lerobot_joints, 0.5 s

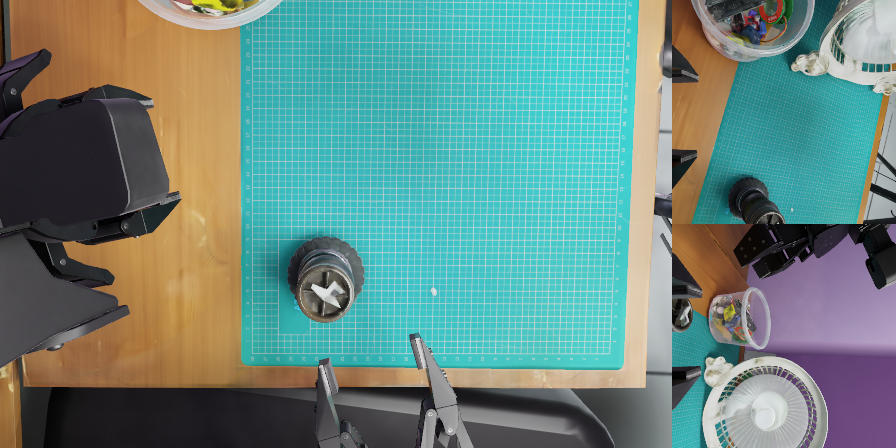R joints 4 -31 73 -89 -14 -28 -54, 299 -31 140, 96 25 -13, 25 -97 1, 51. L joints -39 46 -67 -103 25 47 -35, 427 114 133, 13 -48 -87, -97 -26 0, 52. Camera 453 6 712, -12 -2 -99, 1 -100 2
{"right_j1.pos": 3.6, "right_j2.pos": -30.6, "right_j3.pos": 73.2, "right_j4.pos": -89.0, "right_j5.pos": -13.9, "right_j6.pos": -27.7, "right_j7.pos": -54.0, "right_grip.pos": 48, "left_j1.pos": -39.4, "left_j2.pos": 45.8, "left_j3.pos": -67.2, "left_j4.pos": -102.5, "left_j5.pos": 24.5, "left_j6.pos": 47.2, "left_j7.pos": -35.0, "left_grip.pos": 50}

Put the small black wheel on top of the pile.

{"right_j1.pos": 6.0, "right_j2.pos": -37.7, "right_j3.pos": 73.3, "right_j4.pos": -96.3, "right_j5.pos": -13.5, "right_j6.pos": -28.2, "right_j7.pos": -55.1, "right_grip.pos": 49, "left_j1.pos": -39.4, "left_j2.pos": 45.8, "left_j3.pos": -67.2, "left_j4.pos": -102.5, "left_j5.pos": 24.5, "left_j6.pos": 47.2, "left_j7.pos": -35.0, "left_grip.pos": 49}
